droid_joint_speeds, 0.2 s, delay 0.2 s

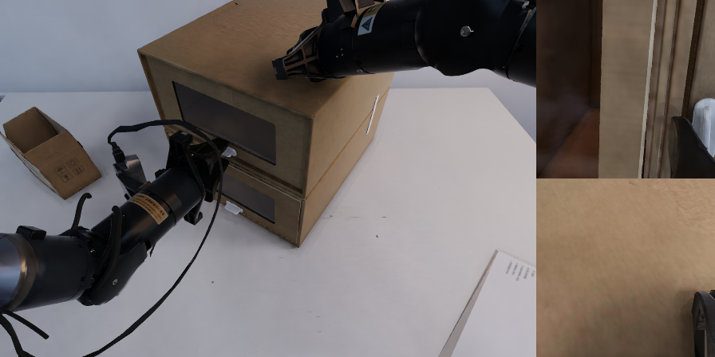R joints 31 98 -91 6 22 -5, 453 5 293, 72 49 -49, 56 -83 0, 0. L joints -23 98 -35 12 -52 -95, 405 117 167, 86 -48 -15, 14 -7 99, 26. Camera 82 40 485, 66 1 -76, -1 -100 -2

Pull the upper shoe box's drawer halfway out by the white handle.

[0.00, 0.00, -0.02, 0.00, 0.02, 0.00, 1.00, 0.01, 0.05, -0.05, 0.06, 0.00, -0.03, 0.89]
